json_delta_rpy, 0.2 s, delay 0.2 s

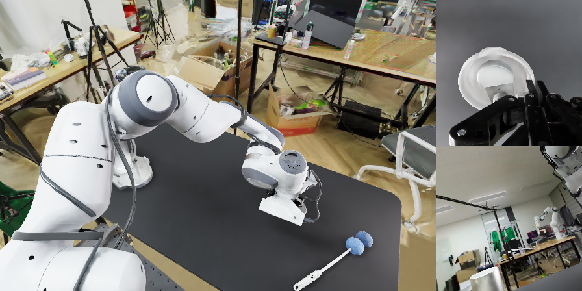R 606 -164 89, 30 2 -95, -15 99 -2, 4. Camera 41 -272 901, 58 42 -70, 59 -81 0

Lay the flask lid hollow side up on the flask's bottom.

{"arm": {"position": {"x": -3.9, "y": 14.3, "z": 45.2}, "rotation": {"roll": 0.4, "pitch": 0.1, "yaw": 0.3}, "grip": 0.00}}
